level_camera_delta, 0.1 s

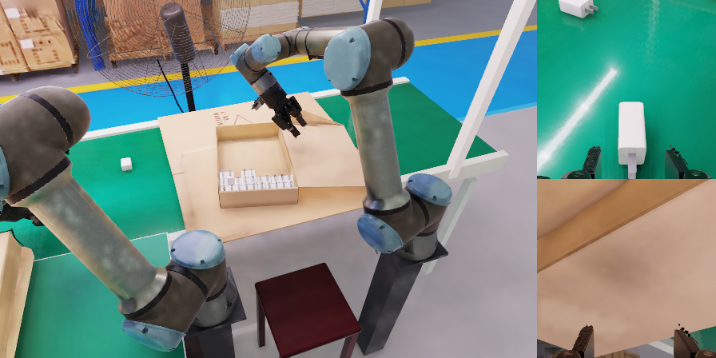R 110 742 1069, 64 71 -30, 43 0 91, 60. L -639 864 793, 48 70 53, 74 0 -67, 48. Camera 906, 0 67 74, 100 -1 0

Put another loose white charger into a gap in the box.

R500500500500500500501 L507514507500500500501
